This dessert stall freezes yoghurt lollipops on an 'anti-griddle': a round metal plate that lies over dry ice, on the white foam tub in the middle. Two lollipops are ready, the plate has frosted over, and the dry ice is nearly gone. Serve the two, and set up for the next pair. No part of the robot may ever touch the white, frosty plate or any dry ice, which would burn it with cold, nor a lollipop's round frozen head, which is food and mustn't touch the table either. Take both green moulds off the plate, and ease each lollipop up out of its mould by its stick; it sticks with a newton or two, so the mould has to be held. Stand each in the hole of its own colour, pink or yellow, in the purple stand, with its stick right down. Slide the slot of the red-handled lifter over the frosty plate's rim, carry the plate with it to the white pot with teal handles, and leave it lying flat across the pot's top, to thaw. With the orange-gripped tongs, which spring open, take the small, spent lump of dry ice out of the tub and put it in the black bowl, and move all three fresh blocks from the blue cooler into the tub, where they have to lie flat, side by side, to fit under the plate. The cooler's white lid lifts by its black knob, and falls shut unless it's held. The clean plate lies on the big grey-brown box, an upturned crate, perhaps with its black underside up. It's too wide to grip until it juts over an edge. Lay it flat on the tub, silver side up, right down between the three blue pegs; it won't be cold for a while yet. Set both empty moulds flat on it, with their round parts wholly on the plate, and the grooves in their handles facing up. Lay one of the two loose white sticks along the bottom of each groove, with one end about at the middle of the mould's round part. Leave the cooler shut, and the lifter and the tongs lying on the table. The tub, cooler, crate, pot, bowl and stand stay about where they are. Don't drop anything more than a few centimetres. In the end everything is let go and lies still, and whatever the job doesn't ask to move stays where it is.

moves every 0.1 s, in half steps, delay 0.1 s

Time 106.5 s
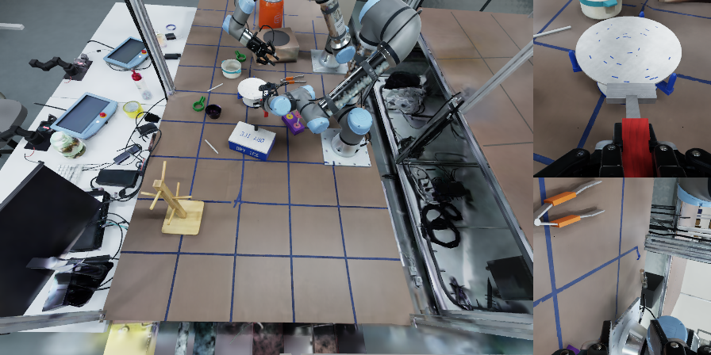C562 R521704547584547472550414505037 L502717480477565572596500530021

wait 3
L500512502
L500524504
L500534506
L500542508
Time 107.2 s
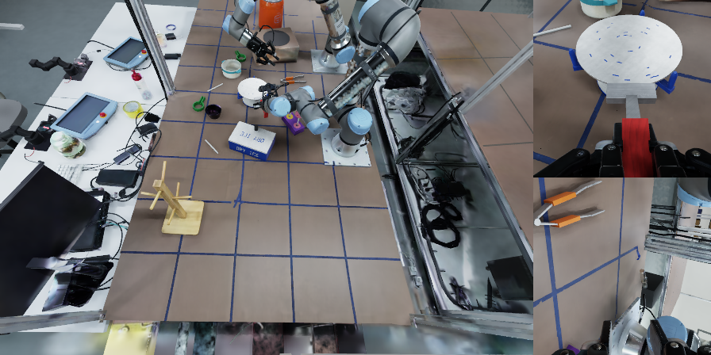C562 R521704547584547472550414505037 L502718480477565572596501530021

L500546508
L500546508
L498542514
L497536518
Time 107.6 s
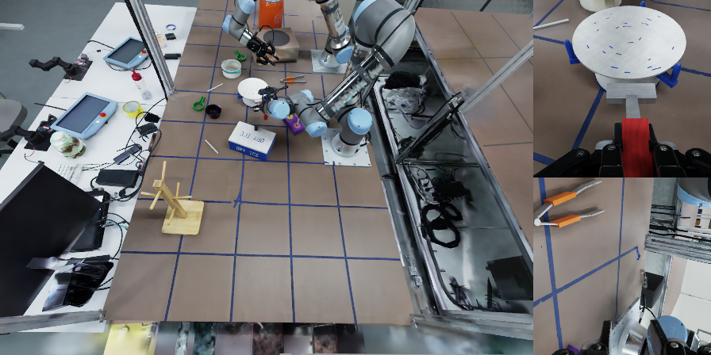C562 R521704547584547472550414505037 L502724481477565572596501530021

L495526526
L493516530
L495502526
L497492520
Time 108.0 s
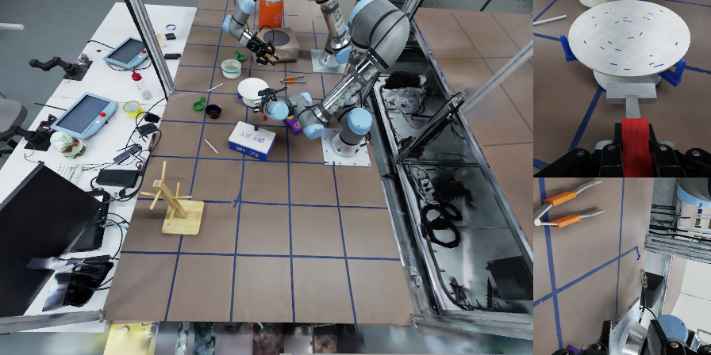C562 R521704547584547472550414505037 L501727483477565572596501530021

L498490512
L498492506
L496492508
L494496514
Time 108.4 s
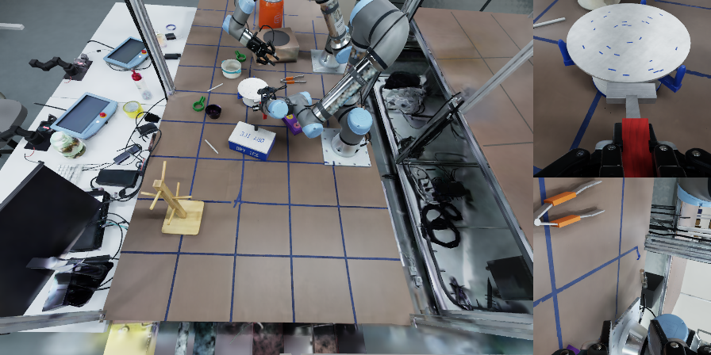C562 R521704547584547472550414505037 L501726485477565572596500530021

L493496518
L493498522
L493498524
L493500524
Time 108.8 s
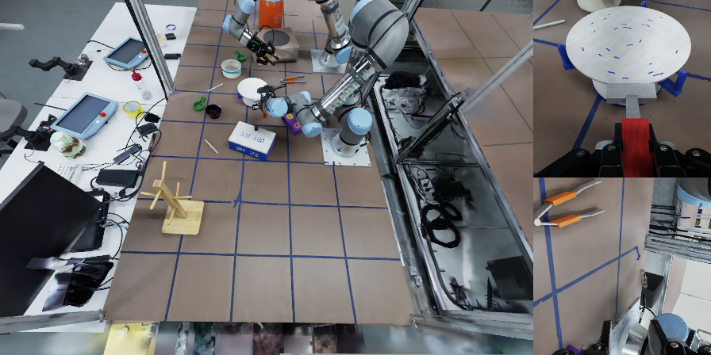C562 R521704547584547472550414505037 L500726487477565572596500530021

L493500518
L494500514
L496500508
L498498504
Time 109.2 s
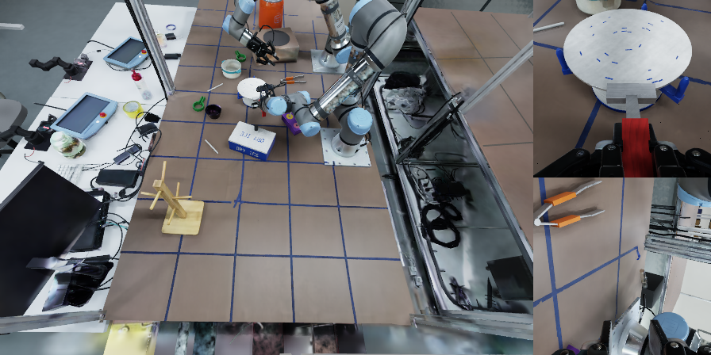C562 R521704547584547472550414505037 L499726489477565572596500530021

L498492502504498500490
L500484502508498502490
L500476500512498504490
L500470500516500505490
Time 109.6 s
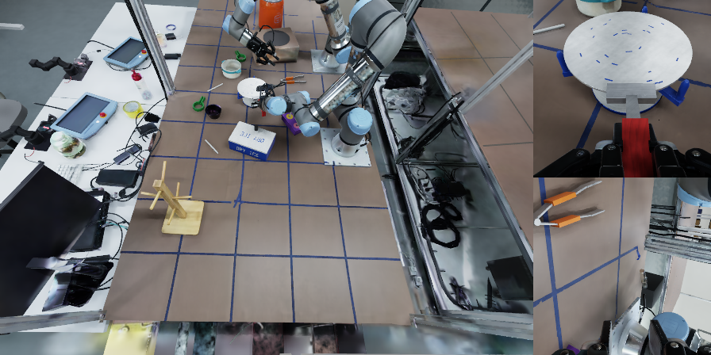C562 R521704547584547472550414505037 L499725490477564573595500530021

L502468500518500505490
L502466500518500505490
L502466500518500505490
L500468498518500505490
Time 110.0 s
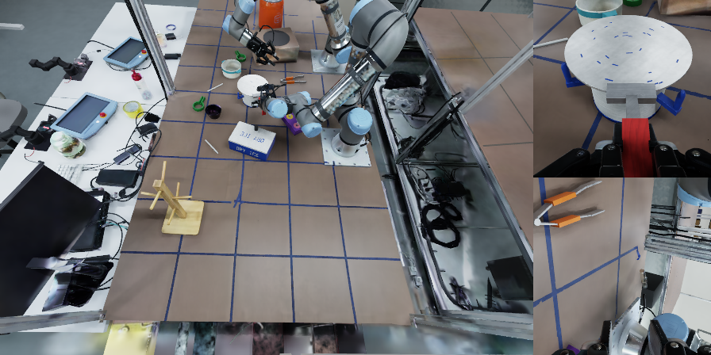C562 R521704547584547472550414505037 L499722490476559577595500530021

L500476498512500506490
L500484498508500504490
L500490500
L502494500
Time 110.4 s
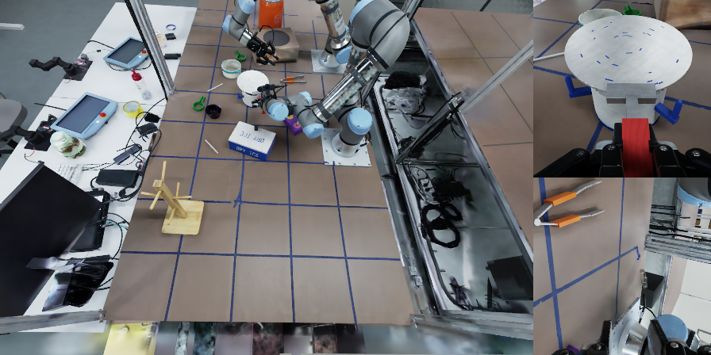C562 R521704547584547472550414505037 L499719489475554581595500530021

hold
hold
hold
hold
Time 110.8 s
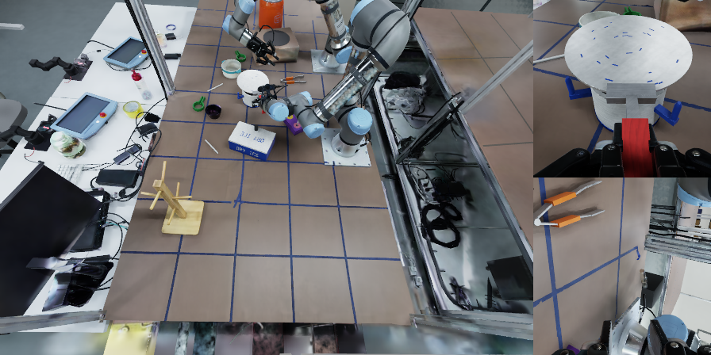C562 R521704547584547472550414505037 L499718489475553581595500530021

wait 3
L490500502
L468498511500504498490
L433494528498510498490
L394494551496516498490
L359498581494522498490
